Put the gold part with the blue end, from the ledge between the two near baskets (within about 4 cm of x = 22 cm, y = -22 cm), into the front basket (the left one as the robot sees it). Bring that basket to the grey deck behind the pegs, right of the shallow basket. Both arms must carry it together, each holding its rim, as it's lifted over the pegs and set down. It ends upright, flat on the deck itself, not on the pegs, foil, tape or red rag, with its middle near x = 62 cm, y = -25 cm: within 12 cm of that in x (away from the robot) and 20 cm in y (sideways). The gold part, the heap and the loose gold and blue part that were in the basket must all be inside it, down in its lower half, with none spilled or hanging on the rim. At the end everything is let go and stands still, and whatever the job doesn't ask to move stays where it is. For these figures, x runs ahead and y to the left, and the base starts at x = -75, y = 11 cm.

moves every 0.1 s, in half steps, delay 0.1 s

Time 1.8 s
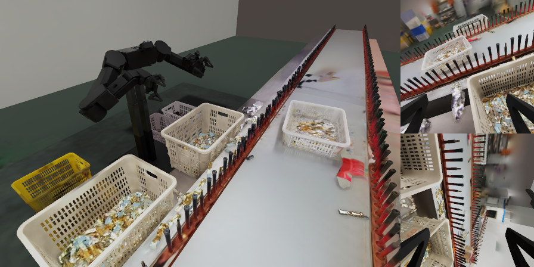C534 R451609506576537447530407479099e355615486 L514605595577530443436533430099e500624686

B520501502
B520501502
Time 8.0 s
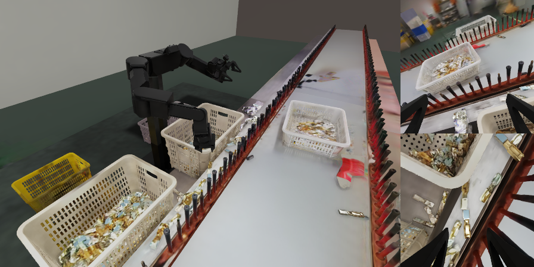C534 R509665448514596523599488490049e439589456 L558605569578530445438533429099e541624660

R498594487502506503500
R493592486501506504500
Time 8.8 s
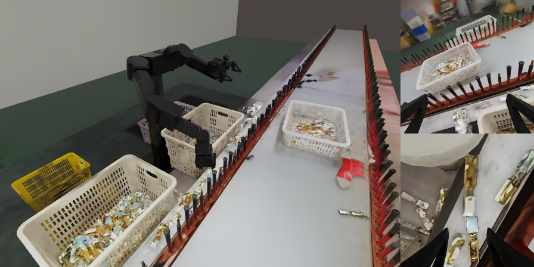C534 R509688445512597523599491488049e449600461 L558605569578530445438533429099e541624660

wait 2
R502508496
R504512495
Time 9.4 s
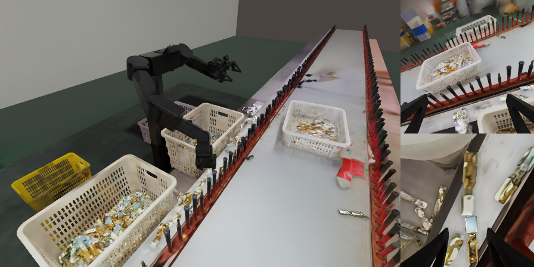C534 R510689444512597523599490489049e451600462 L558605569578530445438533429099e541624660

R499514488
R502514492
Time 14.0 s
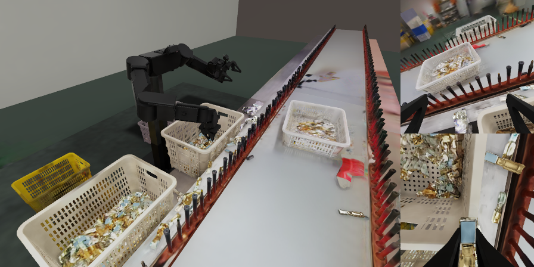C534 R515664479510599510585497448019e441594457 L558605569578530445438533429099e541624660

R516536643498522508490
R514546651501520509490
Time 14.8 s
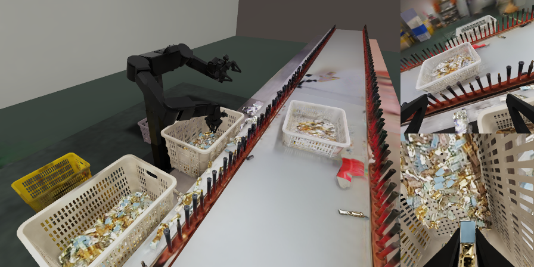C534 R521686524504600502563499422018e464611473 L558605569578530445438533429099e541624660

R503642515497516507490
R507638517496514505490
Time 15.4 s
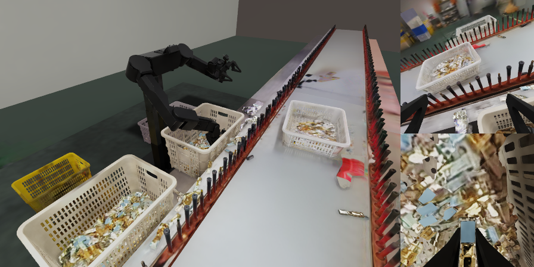C534 R522722531501600501555500416018e470631489 L558605569578530445438533429099e541624660

R502534489
R504518492
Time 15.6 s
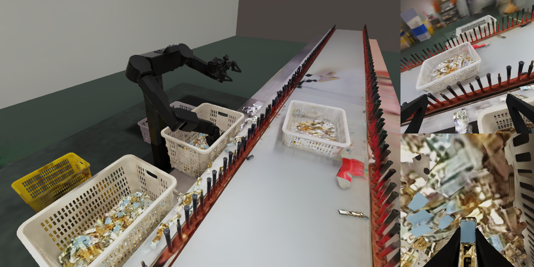C534 R522727530500600500554500416018e471633492 L558605569578530445438533429099e541624660

R503508498
R502506499
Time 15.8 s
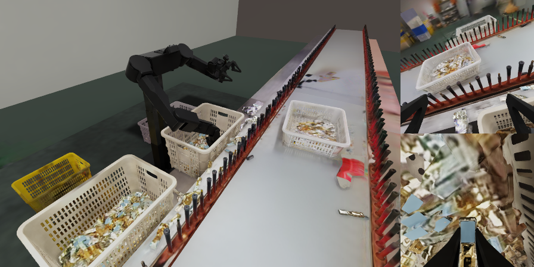C534 R522727530500600500554499416018e471633492 L558605569578530445438533429099e541624660

R500506500
R500506500
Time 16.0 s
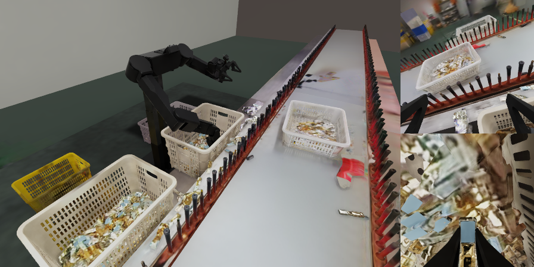C534 R522727530500600499553499415018e471633492 L558605569578530445438533429099e541624660

R500504500
hold
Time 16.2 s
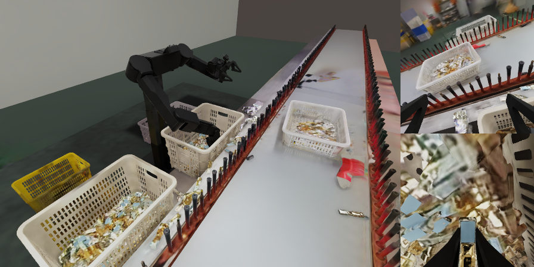C534 R522728530500600499553499415018e471634493 L558605569578530445438533429099e541624660

hold
hold
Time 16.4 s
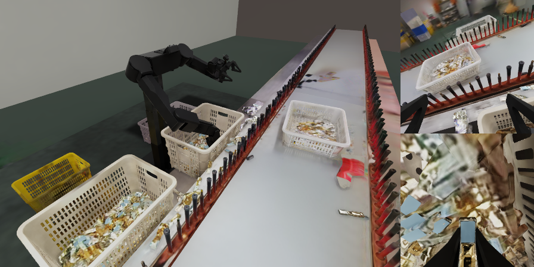C534 R522728530500600499553499415018e471634493 L558605569578530445438533429099e541624660

R500500500500500500526
R500500500500500500526 L498502501
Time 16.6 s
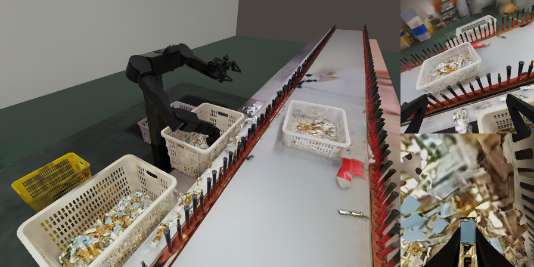C534 R522728530500600499553499415020e471634493 L558605569578530445438533429099e541624660

R500498500500500500522 L496512505502498506500
R501494502500500500505 L494524509502498511500
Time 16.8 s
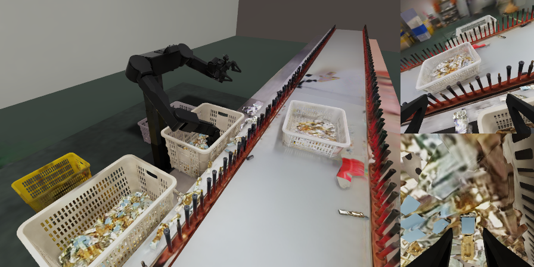C534 R522728530500600499553499415041e471634493 L558606569578530446438532429099e541625660

R496472498502502499500 L488542515503496515493
R491450494501504497500 L481558522504494521493e491502516
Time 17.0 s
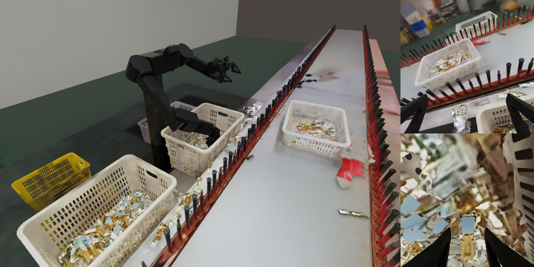C534 R522728530500600499553499415043e471634492 L558609570578534447438530428098e541625661

R473418477502512492500 L476568525505494526490e491500518
R460396454500520486500 L477572530509494525494
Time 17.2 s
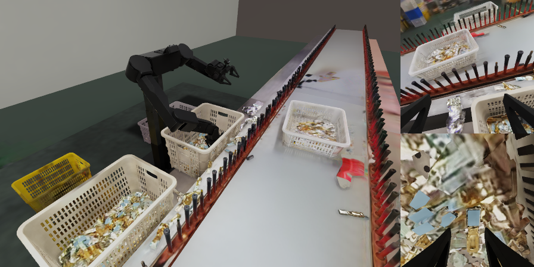C534 R519724530500600499550499413043e468633489 L556615572576541450437525426091e539626662

R447382446502522482500 L474580529510492529491
R440380456503522479500 L474580529508492531494
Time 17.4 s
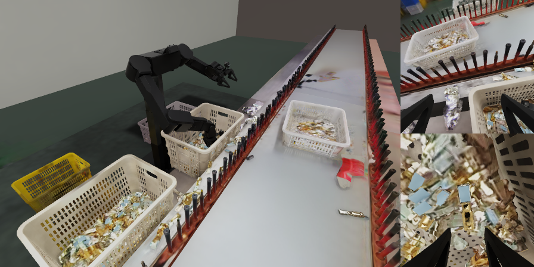C534 R515715524504600497540496409043e461630480 L554623576573550453437521425084e538627664

R434380462504522478500e398468422 L476574528506494527490
R434378462504524478500e397466432 L475578531507492529494e488494525
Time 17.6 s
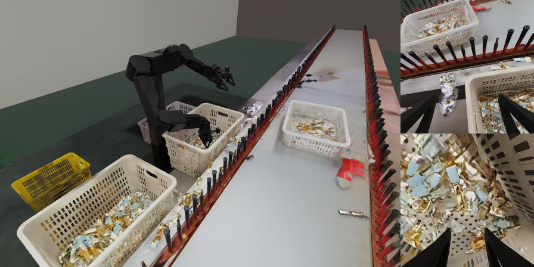C534 R507702517512599496528492404043e449626470 L551633579567561457438514423076e535629666

R435380459504530478500 L478576532507492529491e492488524
R430384463504532478500 L479574530509494528494
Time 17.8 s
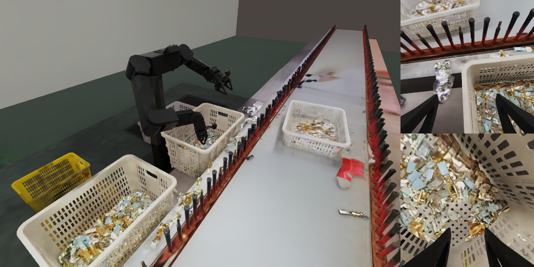C534 R503694512518598494517491402043e441623465 L549639581562567460439510422071e534630668

R434382462503538472508 L481574532509490528491
R433384461502542470508 L483576533509490528494
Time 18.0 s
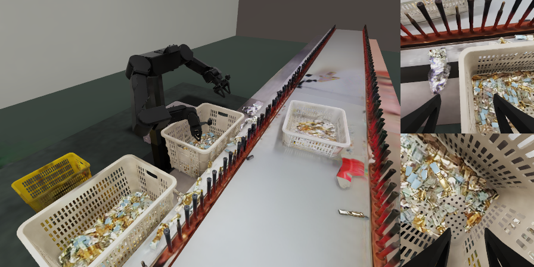C534 R497682506525596490501490401045e432620460 L546647584556574462439505421065e533630670

R429400461504542473508 L493568526506492520494e492492520
R431412454503544472505 L498564526507492514500e495488518
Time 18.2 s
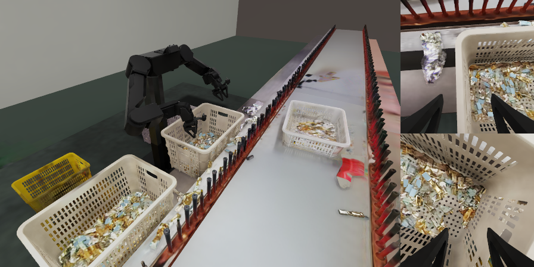C534 R489669499535592483478491403052e422617457 L544656586548580465442499419059e531630672

R429452444503544472500 L499554520508496509500
R426488439502542474500 L502548511503496505500
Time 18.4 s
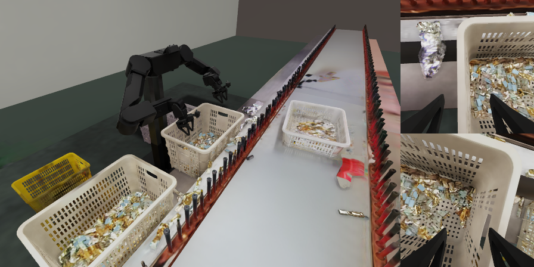C534 R485664494541588478464493407054e415616456 L544659588546582467442499418058e530630674

R430518448504534488500 L500538507503496505500
R452518464503522491500 L503524505
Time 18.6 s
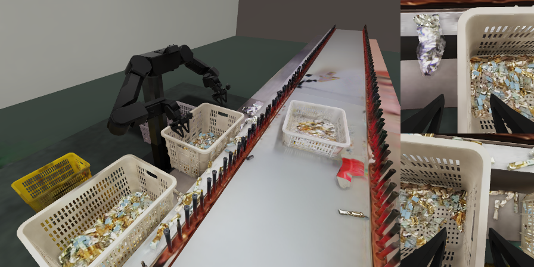C534 R478665488544585472451497413054e405618457 L544664589545583468443500418058e529631674

R479506483500512493500 L503512498e505496497
R488504496e475516509 L500510500e506492498
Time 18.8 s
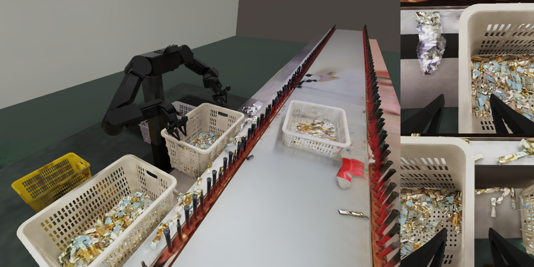C534 R475667485545584470445500417054e398620458 L544665589545583469444499417058e529631674

R496496498e484508506 L503504501
R493504500 L510494501
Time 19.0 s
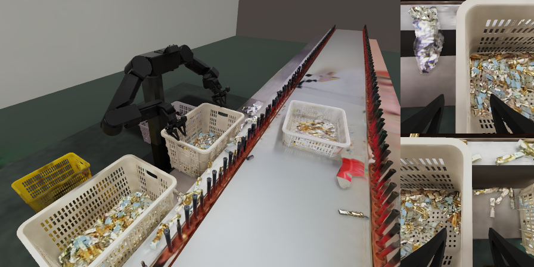C534 R474667484546583469444500417054e396621459 L543667589544584469443499418058e529631674

L510496501
L510494501
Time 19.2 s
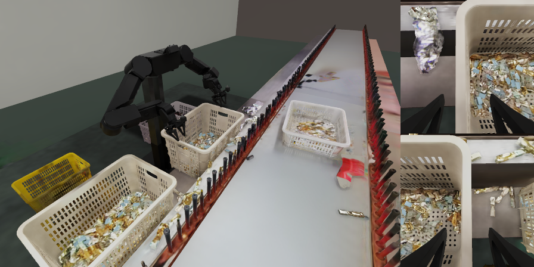C534 R474667484546583469444500417054e396622459 L543667589544584468443499418058e529631674

L508496502
L504500502
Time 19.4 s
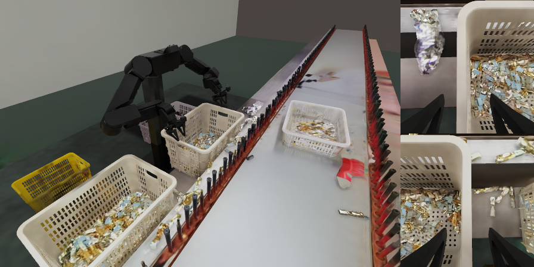C534 R474667484546583469444500417054e396622459 L544666589545584469444499417058e529631674

hold
hold
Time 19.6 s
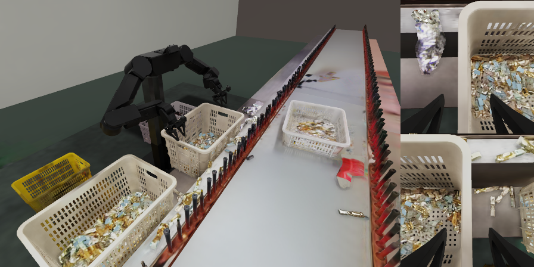C534 R474667484546584469444500417054e396622459 L544666589545584469444499417058e529631674

hold
R500504500 L500506500
R502508499 L501512502
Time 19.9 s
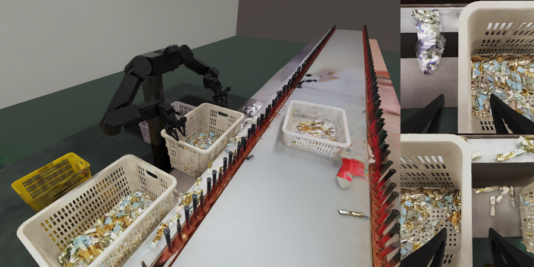C534 R474667485546584469444500417054e396622459 L544666589545583469444499417058e529631674

R502532499 L500536507
R499554498501500502500 L499558513
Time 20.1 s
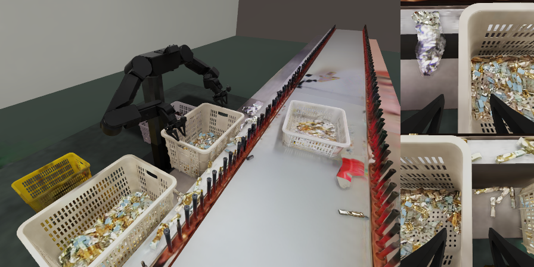C534 R474668484546583469444500417054e395622460 L545667588546583468443499418058e529631675

R494566502e476542525 L496570515
R496562501e479540523 L498562508
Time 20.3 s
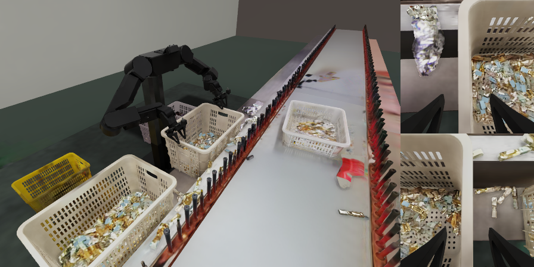C534 R474673484546583470445500416054e394625461 L545673590546583468443500418058e527632676

R497544499 L496542501
R499524498 L491528501
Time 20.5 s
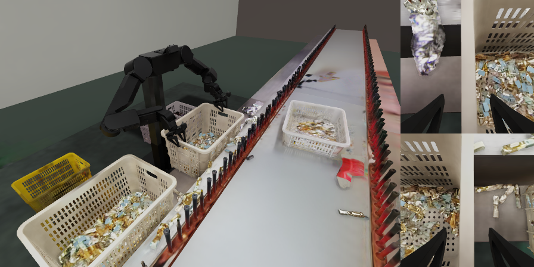C534 R474678484546583470445500417054e392628463 L546678590546583469444500417058e525634677

R502508499500500500460 L492514498500500500460
R499506503503500501460 L492508498500500500460
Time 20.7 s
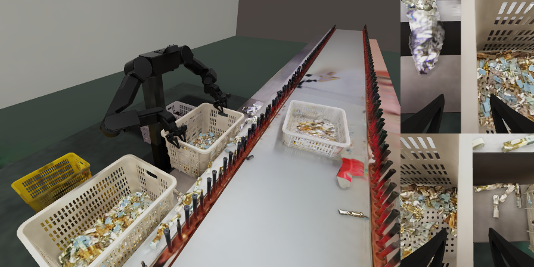C534 R474680484546583469444500417047e392629464 L546680590546583470444501417050e524635677

R498506504503500501460 L491506497499500503460
R494504499500502500480 L493506500499498503478
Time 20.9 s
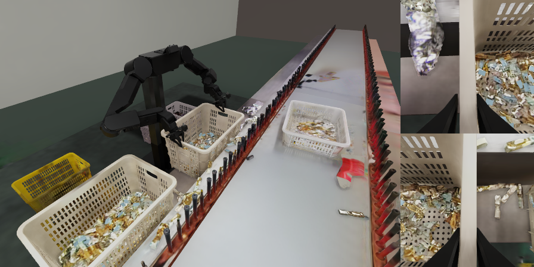C534 R475680484546584471445501416019e392629464 L546680590546583469443501418021e524635676

R496504501498500501483 L495506503501500502483
R496506501498500501483 L494506502501500502483
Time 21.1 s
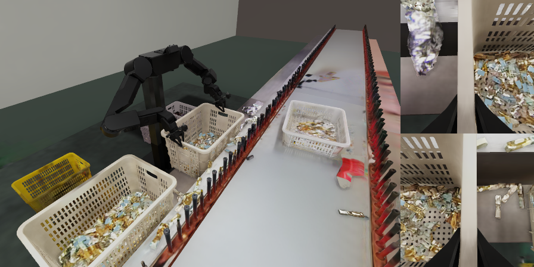C534 R475680484546584471445501416018e392630464 L545680589546583469444500417019e524636676

R496504501500500500483 L495506503501500502483
R496506501 L495506503
R496504501 L495506503
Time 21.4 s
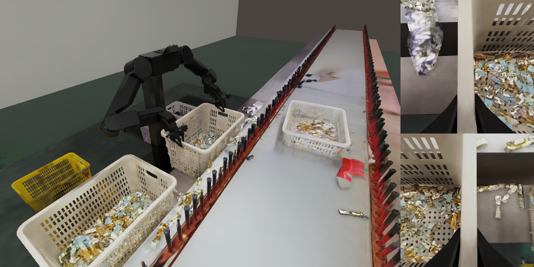C534 R475680484547583471445501416018e391630464 L545680589546583469444500417019e524636676

R496504501 L495506503
R496504501 L495506503
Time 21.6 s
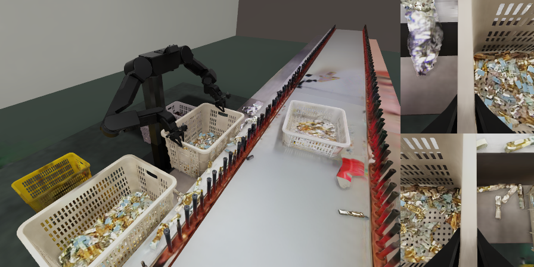C534 R475680484547583471445501416018e391630464 L545680589546583469444500417019e524636676

R496504501 L495506503
R496504501 L495506503
R497504499 L495506503
R496504501 L495506503
R496502501 L495504503
R496502501 L495502503
R497488499 L495490503
R497476499 L494478502
R499440498 L497442499
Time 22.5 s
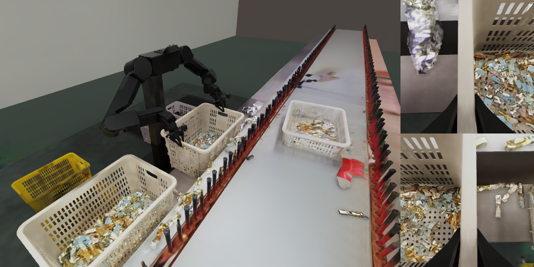C534 R474680485546584471445502417018e391630464 L545680590545584470444500417018e524636676

R503408493 L502408496
R517360486493496490490 L514362488492502488490
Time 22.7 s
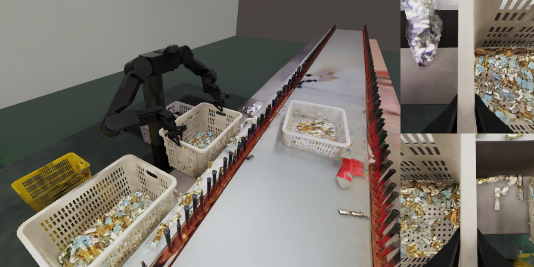C534 R471679487540588474444501417018e393628463 L541679592540588474445500417019e526634676

R529330478489498483490 L527328482488502482490
R532320476488498482490e527414465 L529316478485502481490
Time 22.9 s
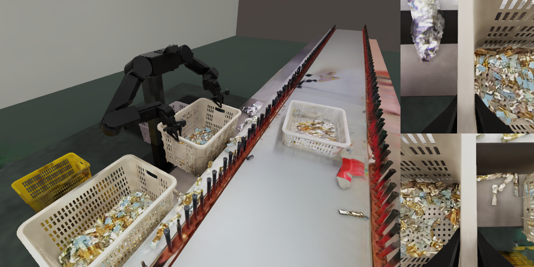C534 R470668487538589475444500417018e395622460 L540669592538589475445501416019e530630674

R526328481491496482490e523408470 L522324486487502484490
R519342482493498486490 L517334486490504485490e587310464
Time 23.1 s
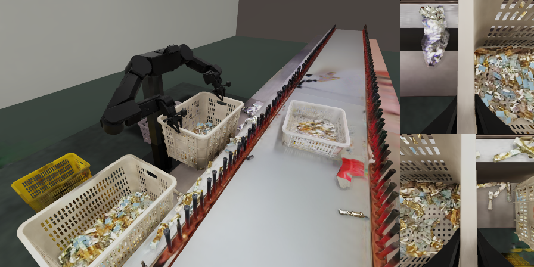C534 R473651485540588474444501417018e399612455 L542652591539588473447498415018e539617670

R521338484491496487490 L520330487493506483490
R533340473490496485490 L532330479493504483490e537316476
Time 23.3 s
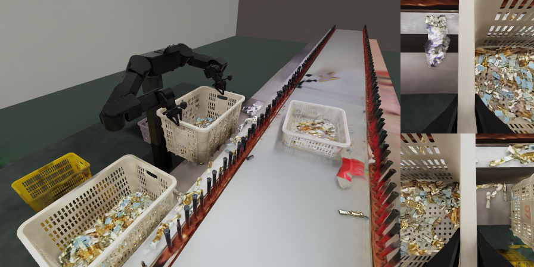C534 R473642484539589475444501417018e401604454 L543643590539588474446499416018e544605667

R538338463487498484490 L537332468492504481490
R544346451486500483490 L548340456489502481490
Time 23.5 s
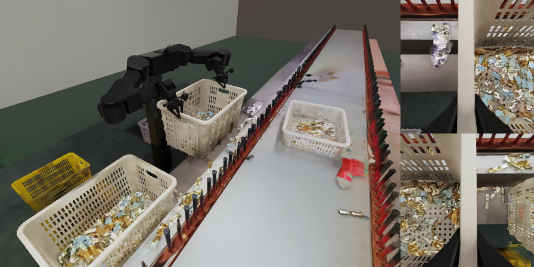C534 R475629483540589476446501416018e403591452 L544629589539589475445500416018e548589665

R549354443488502486490 L552354448490502485490
R546360438492504488490 L554358440491502487490
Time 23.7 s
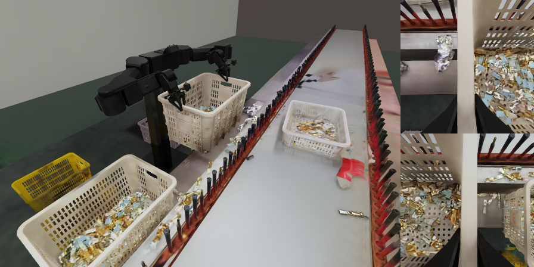C534 R479617479541588475447501415018e402582452 L548617586540588474445500416019e548577663

R547354433490504485490 L553356438490500485490
R539360428491504487490 L545360434490498485490
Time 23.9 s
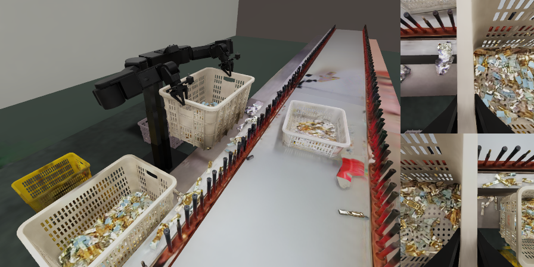C534 R483607474541588475447500415018e401575453 L552607581540588474444500417019e548569660

R533368430492504488490 L536368435491498487490
R522390442494504487490 L527390446492498488490
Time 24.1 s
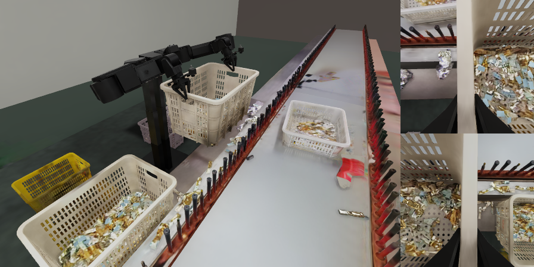C534 R486596468541587474447500415018e400569454 L555597575541587473445501417019e547561656

R517406453494504487490 L523406458492498488490
R510434472496502491490e487460513 L514434478493500493490
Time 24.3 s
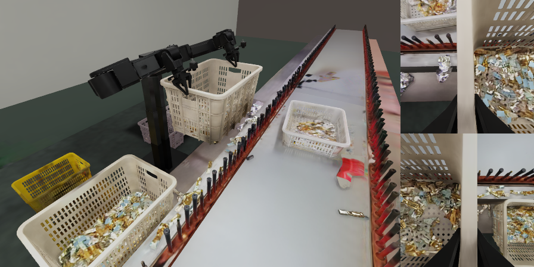C534 R488590463542587473446500416018e398565455 L557589569542587473445501417019e547555652

R506446484493502490490e487460513 L511450491492500491490
R502452489492502491490 L507458496492498491490e482466509
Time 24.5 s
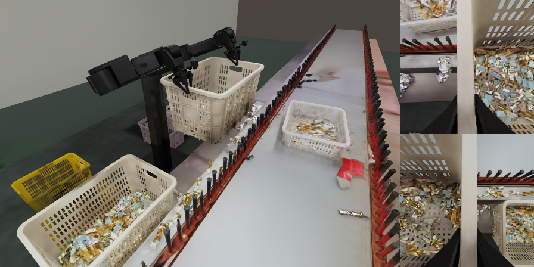C534 R488588461542587474446501416018e398562456 L558587568542587473444501417019e546553650

R504458492493502490490 L507460496492498491490e482466509
R504460495493502490490 L506454501494500487490
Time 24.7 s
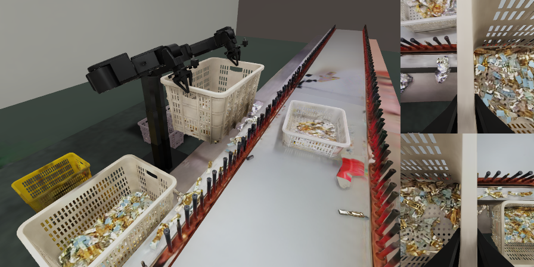C534 R488587461541587474446500416018e398561456 L558588567541587473445500417019e546552650

R504458495493500490490 L508458497492500488490
R501460494493500490490 L507458500492500488490
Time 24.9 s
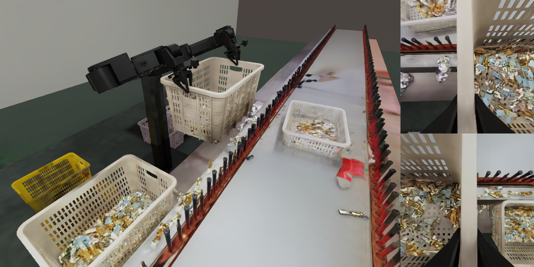C534 R488587461541587474446500416018e398561456 L557587567541587473445501417019e545551650

R503458493493502490490 L507458500492500488490
R504458495493500490490 L506458498492500488490
R504458495493500490490 L507460500492500488490
R502458496493502490490 L507460500492500488490 B505500500
R502458496492500488490 L507460500492500488490 B510499500
R502458496492500488490 L507460500492498488490 B515498500
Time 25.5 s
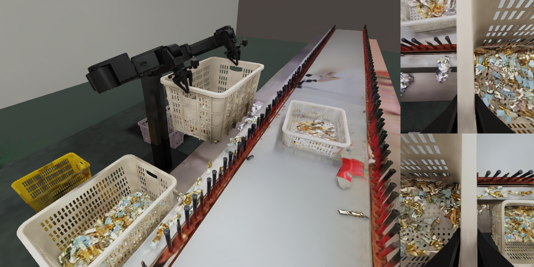C534 R488587461541587474446500416018e398561456 L558587567541587473444501417019e545551650

R504458495492500488490 L507458500492498488490 B518497500
R502458496492500488490 L506460498492500488490 B520496500
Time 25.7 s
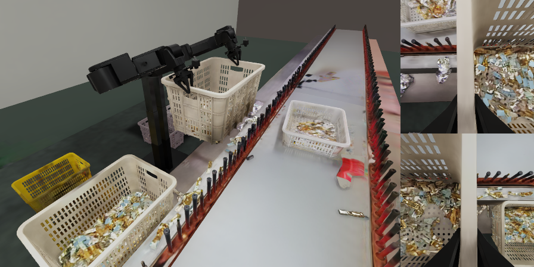C534 R490587460541587474446500416018e399561455 L559587566541587473444501417019e547551649

R502458496493500490490 L506460498493500490490 B520496500
R502458496493500490490 L506460498492500491490 B520495500
